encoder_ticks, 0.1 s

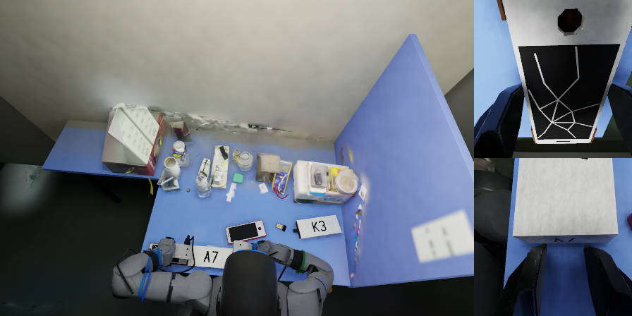R joints -35 -32 60 -30 31 57 24, 127 37 27, -13 66 -74, 98 -1 -17, 29. L joints -79 108 -124 -36 -4 34 -35, 124 297 29, 1 14 -99, -100 0 -1, 64. Camera 6 42 1026, 50 2 -87, 8 -100 2
1648,1689,2725,1708,2399,2698,2322,29,1146,3278,640,1638,2005,2432,1651,64

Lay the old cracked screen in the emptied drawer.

1648,1689,2725,1708,2399,2698,2322,30,1144,3278,640,1639,2004,2432,1650,52
